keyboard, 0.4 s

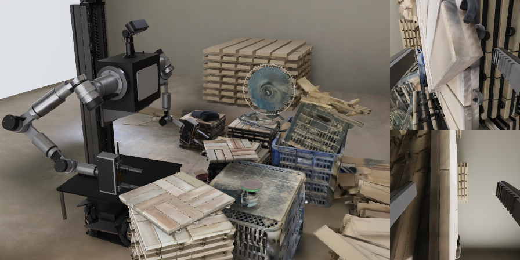R -215 705 1370, 94 3 -33, 2 -100 -4, 70. L 67 958 2403, 78 34 -53, -28 94 19, 67. Camera 918, 0 34 94, 100 0 0

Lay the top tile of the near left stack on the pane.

R> x1 L> d4 f1 s2 x1
